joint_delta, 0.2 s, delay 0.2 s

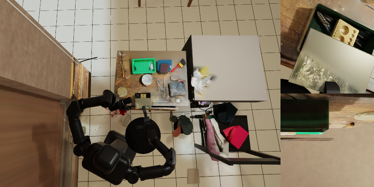R joints 85 -124 -52 -122 4 28 -36, 518 -70 58, 76 65 0, 1 0 100, 4. L joints 65 142 87 -93 145 69 43, 480 66 144, 32 -28 -91, -66 -75 0, 60. Camera 393 -97 1499, 16 8 -98, 44 -90 0

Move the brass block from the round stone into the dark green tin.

R507469482535483490503496 L500500500500500500500501
